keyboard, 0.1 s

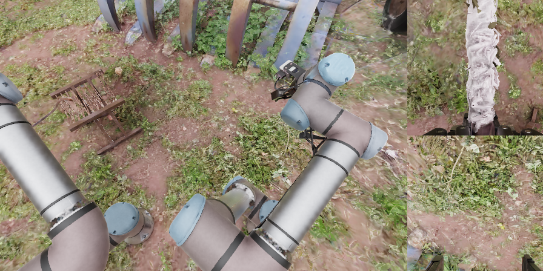R 301 634 539, -1 88 48, -99 4 -11, 88. L -635 593 329, -1 99 14, -71 -11 70, 23. Camera 1075, -2 86 51, 100 2 0

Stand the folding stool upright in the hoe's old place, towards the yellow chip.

R> a27 f5 w14 i2 q6 l2 L> x23
